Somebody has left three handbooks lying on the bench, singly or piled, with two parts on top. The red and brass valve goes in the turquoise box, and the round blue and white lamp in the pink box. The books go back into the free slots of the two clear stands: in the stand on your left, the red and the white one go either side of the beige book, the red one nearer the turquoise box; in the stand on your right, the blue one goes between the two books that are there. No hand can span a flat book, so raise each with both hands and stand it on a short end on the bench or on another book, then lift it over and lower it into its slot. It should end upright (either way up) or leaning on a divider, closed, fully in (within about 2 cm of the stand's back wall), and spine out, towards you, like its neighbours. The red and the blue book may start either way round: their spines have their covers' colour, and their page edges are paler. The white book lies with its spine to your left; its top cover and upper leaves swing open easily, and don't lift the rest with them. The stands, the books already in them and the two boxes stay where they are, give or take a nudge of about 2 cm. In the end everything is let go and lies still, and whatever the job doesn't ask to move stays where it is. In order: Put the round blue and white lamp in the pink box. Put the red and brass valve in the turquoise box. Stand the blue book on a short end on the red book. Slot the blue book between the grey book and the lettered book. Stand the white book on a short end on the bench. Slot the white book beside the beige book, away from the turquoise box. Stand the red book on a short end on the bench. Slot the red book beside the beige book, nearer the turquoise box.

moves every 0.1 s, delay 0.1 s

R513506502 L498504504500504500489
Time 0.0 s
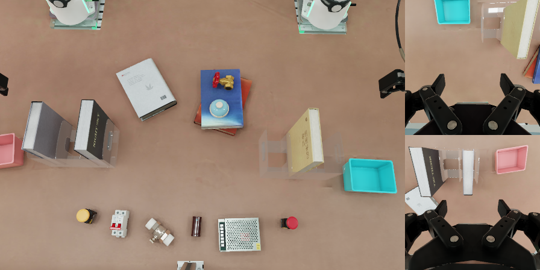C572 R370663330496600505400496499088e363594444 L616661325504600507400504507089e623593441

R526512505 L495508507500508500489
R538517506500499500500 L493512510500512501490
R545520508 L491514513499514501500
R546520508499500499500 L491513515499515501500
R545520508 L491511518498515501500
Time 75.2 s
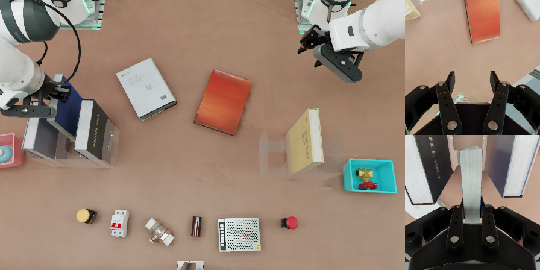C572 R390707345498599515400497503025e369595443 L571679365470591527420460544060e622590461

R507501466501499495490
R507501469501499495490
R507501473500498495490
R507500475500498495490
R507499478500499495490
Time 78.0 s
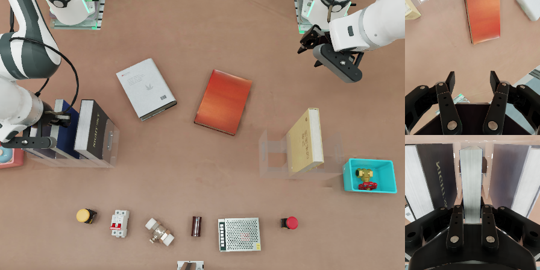C572 R391712328501599515400501502025e375602428 L571679365470591527420460544060e622590461

R501499502
R501499502
R501499502
R501498502
R501498502
R500497502
R500497502
R500497502500500499521
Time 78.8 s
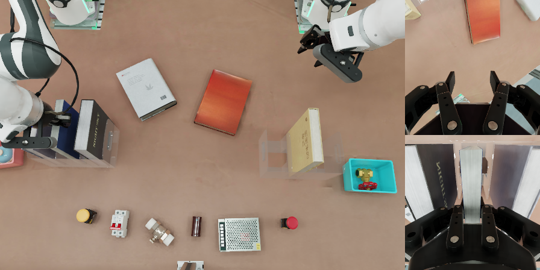C572 R392712328502599515400501502025e374602428 L571679365470591527420460544060e622590461

R500497502500500499521
R500497502500500499521
R500498502500500500512
R500502503
R499506504
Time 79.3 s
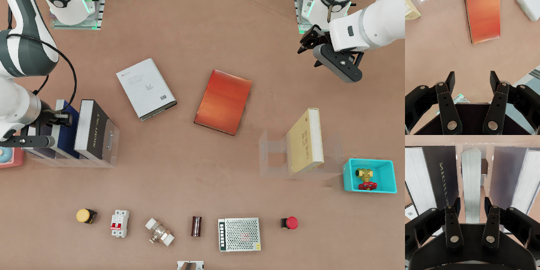C572 R392710327503599514400502501045e374602429 L571679365470591527420460544060e622590461

R499507505
R499508505
R499507504
R499507504
R499507504
R499496504 L487506505500498500500
R499486504 L475513510500496501500
R499475504 L463519515500494502500
R499468504 L454523517500492503500
R500468508502499500500 L451525518500490503500
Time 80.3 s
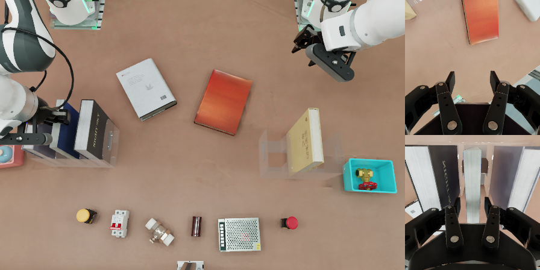C572 R392706328504599513400503501045e373600431 L566682367469591527419460544060e621590461

R500471512502498500500 L452524518499490503500
R502482521502495499514 L453524518499489504500
R505491528502492498514 L454523518499489504500
R506499535502491497513 L456523518500489504500
R507503541502490496500 L457522518500489503500
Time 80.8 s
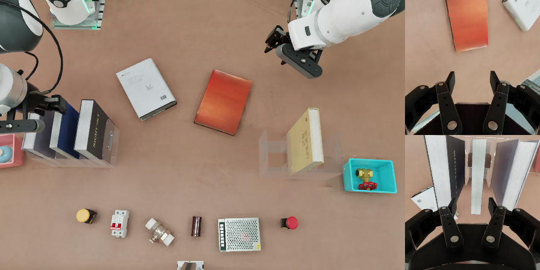C572 R394695332507599513400507496059e370597437 L549690373465591524417458538060e619590462

R508505542502490495500 L456522517500489503500
R509505542501490494500 L455523517500489504500
R509508540500490494500 L455524516500489504500
R509512539500490494500 L455526516500490504500
R510517537500490494500 L455527515501490503500
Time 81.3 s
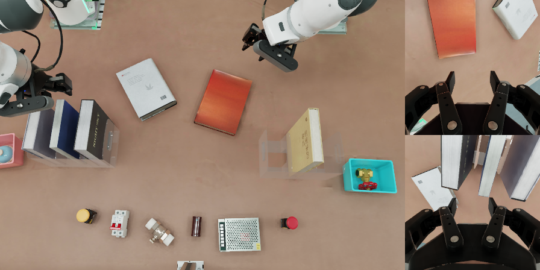C572 R397695345512598516402514483059e367593446 L534696380460590520416456531060e617590462

R510521536500490495500 L455527514501489503500
R510524534500490495500 L454527514501489503500
R510526533500490495500 L454527514501489504500
R510526532500490494500 L455528515502489504500
R510526532500491494500 L455528515502489503500
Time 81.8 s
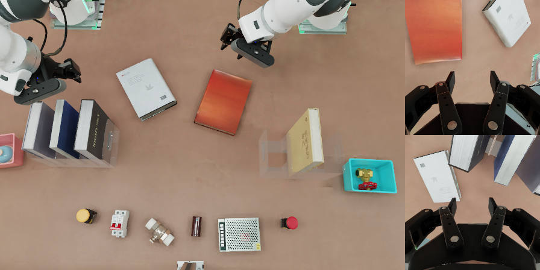C572 R400701357517597517407522470059e364592453 L518704385456588516415453525060e614591459

R510526531500491494500 L456528514502489503500
R510526531500491495500 L455527514502489503500
R510526531500490495500 L454526514502490504500
R511525531500490495500 L453525513502490504500
R511525530500490494500 L451524513502490504500
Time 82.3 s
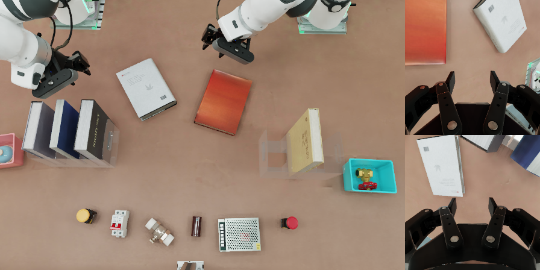C572 R403709367522595520413529459059e363591457 L504712392453587512414451518060e608593453

R511526530500490494500 L450524512502489504500
R511526529500490494500 L449524513502489504500
R511527529500489494500 L450525513502489504500
R511527528500489494500 L450525513503489504500
R511527528500489494500 L451526513502490504500
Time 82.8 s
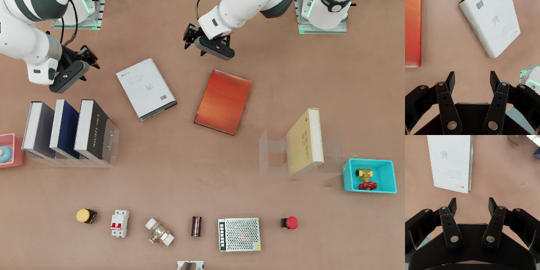C572 R407718376527593523422536448059e362591458 L488720398449586507415449511060e600597445

R511527527500489494500 L451526512502490504500
R511528526500489494500 L451526512502490503500
R511530525500489494500 L451526512501490503500
R511531524500488494500 L452527511501490503500
R511534523501488494500 L452527510500490503500
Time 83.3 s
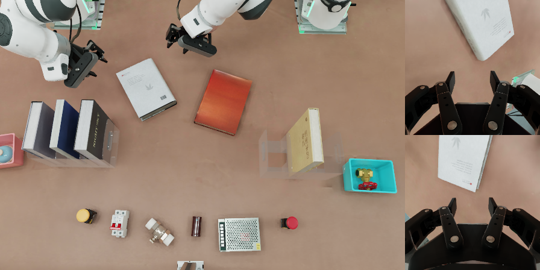C572 R411726385533591526434542437059e363591458 L472727404446584504416445503060e589603438

R511535522501488495500 L453527510500491503500
R508529515501491497500 L465521505500493502500
R508529513501492498500 L468520504500493502500
R508527511501492498500 L471517502500493502500
R508526511501493497500 L473516501500493502500
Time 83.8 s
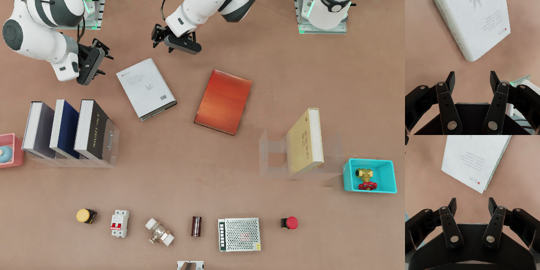C572 R414734392536588530446546429059e365591455 L459734409443582500418443497060e578611437

R506523510502494498500 L477513501500494501500
R504522508502496500500 L481515501500495501500
R503521506501497500500 L485515499499495501500
R503520504501497501500 L487515499499495501500
R503519504501497501500 L489516498499495501500
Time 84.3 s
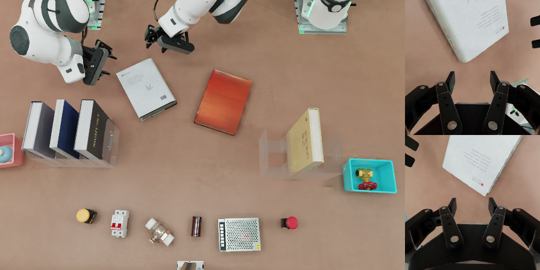C572 R416738394538587532452548426059e368592451 L453737411443582499418443494060e573615438

R503519505 L489515499500496501500
R503519504 L489514499500496501500
R503519504501498501500 L489514499500496501500
R502518504 L490512498499496501500
R502515503 L492510498499496501500
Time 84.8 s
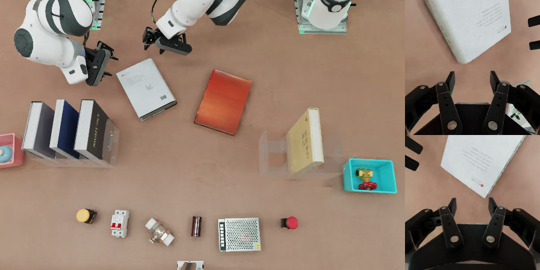C572 R416741395538587533454548425059e369593449 L450740412442582498418443493060e570618438

R501513503 L494508498499496501500
R502511502 L496507497500496501500
R502510502 L497506497500497501500
R502510502 L497506497500497501500
R502510502 L497505497500497501500
R502510502 L497505497500497501500
R502510502 L497505497500497501500
R501510502 L498506497500497501500
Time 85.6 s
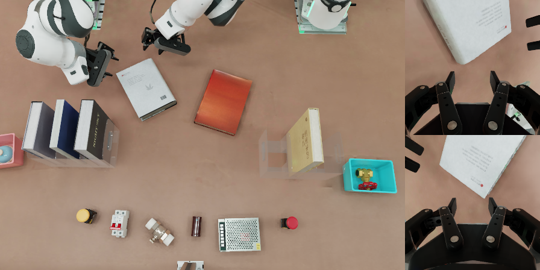C572 R416743396537587533454548425059e370593448 L449741412442582497419442493060e569619438

R501508501 L498506497500497501500
R501505499 L498506498
R501501497 L497504499
R501499496 L497503499
R501498496 L498502500
